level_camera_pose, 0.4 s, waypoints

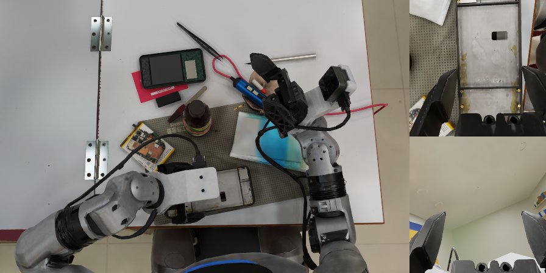R 82 659 237, -56 -80 22, -15 36 92, 83. L -12 857 96, 58 81 10, 17 -1 -99, 72. Camera 905, 0 97 23, 100 0 0
R520665309444420522485536592083 L497714274558581510517499401072

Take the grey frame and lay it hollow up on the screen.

R520665309444420522485536592084 L496716275556582510519499402060
